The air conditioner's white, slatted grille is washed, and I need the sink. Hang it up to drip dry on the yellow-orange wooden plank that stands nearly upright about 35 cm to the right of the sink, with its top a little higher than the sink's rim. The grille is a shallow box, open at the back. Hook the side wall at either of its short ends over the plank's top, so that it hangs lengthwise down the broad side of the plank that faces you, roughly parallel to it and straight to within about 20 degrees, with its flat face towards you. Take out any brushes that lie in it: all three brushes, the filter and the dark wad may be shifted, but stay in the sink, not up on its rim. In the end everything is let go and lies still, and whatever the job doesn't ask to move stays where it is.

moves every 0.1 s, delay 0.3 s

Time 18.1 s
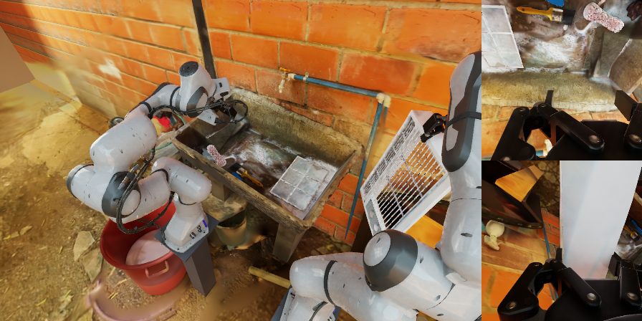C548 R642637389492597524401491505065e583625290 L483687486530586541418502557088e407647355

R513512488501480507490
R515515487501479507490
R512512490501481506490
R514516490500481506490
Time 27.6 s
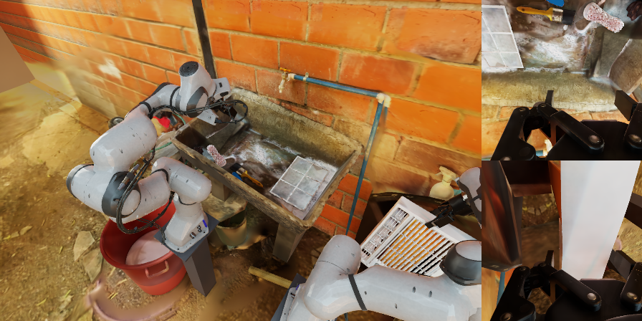C548 R689743385462592506434477429088e633658295 L483687486530586541418502557088e407647355

R501504499
R502504499
R502503500
R501502501
R509481500
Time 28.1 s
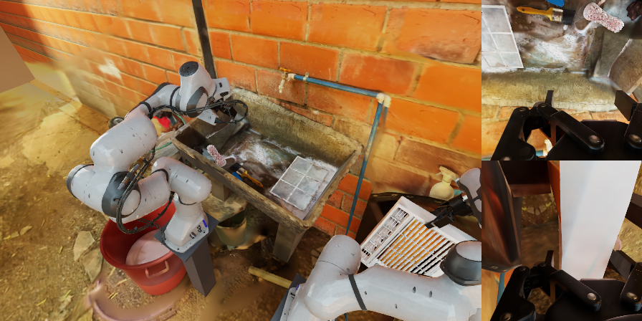C548 R689743385461592506434477429089e633658295 L483687486530586541418502557088e407647355

R518461499
R525442497
R528430497
R520445498
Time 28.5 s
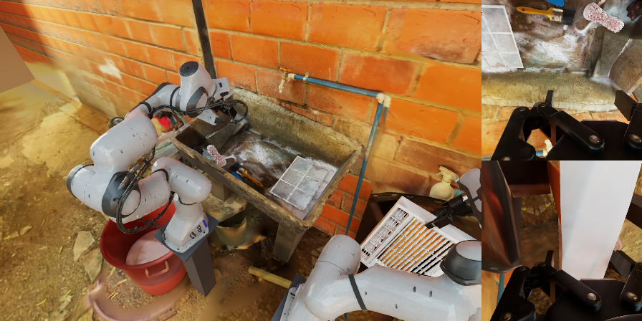C548 R689743384461592506434476429089e634658296 L483687486530586541418502557088e407647355

R511464500
R503481501502498501500
R499489501502497501500
R498493500
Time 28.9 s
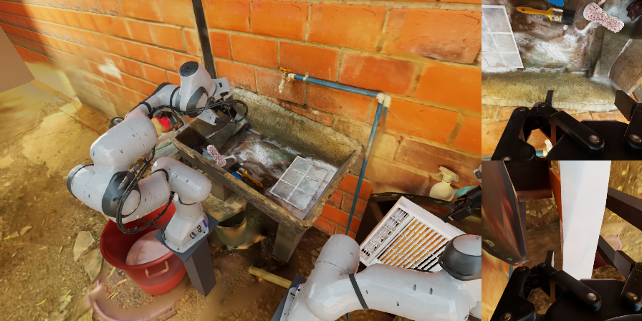C548 R697728383463593505432476431089e634657300 L483687486530586541418502557088e407647355

R499495499
R499497498
R500499498
hold
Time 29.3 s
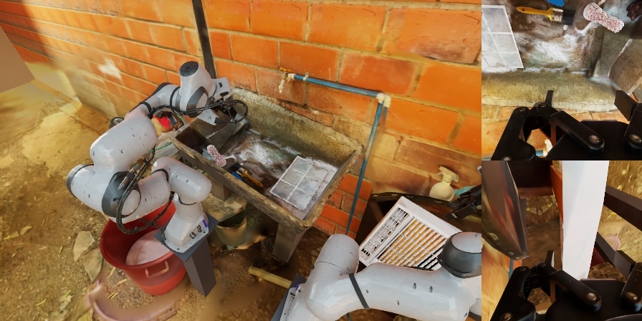C548 R697725384462592506433477429089e634656301 L483687486530586541418502557088e407647355

R500501498
R500502499
hold
hold
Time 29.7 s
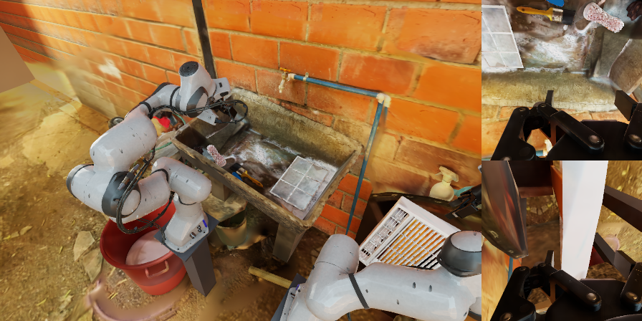C548 R697724384462592506434477429089e634656301 L483687486530586541418502557088e407647355

hold
hold
hold
hold
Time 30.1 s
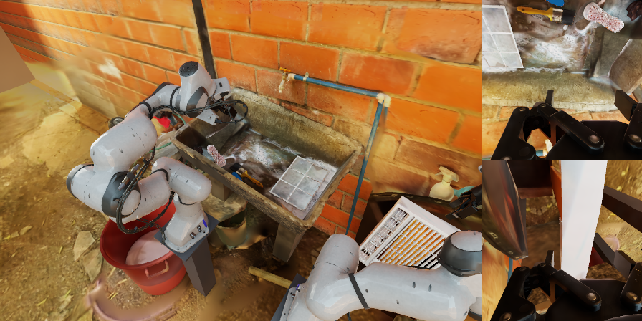C548 R697724383462592505434477429089e634656301 L483687486530586541418502557088e407647355

hold
hold
hold
hold
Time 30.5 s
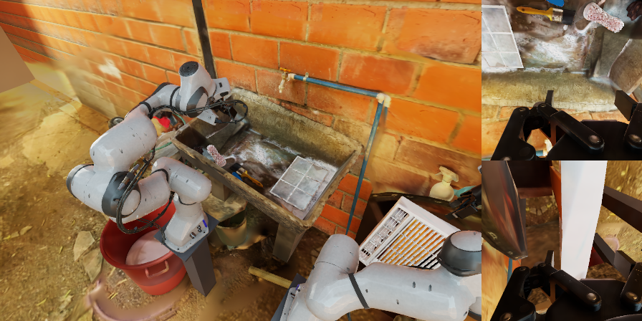C548 R697724383462592505434477429089e634656301 L483687486530586541418502557088e407647355

hold
hold
hold
hold
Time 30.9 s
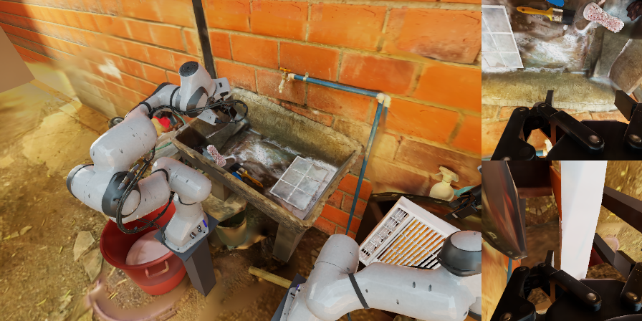C548 R697724383462592505434477429089e634656301 L483687486530586541418502557088e407647355

done
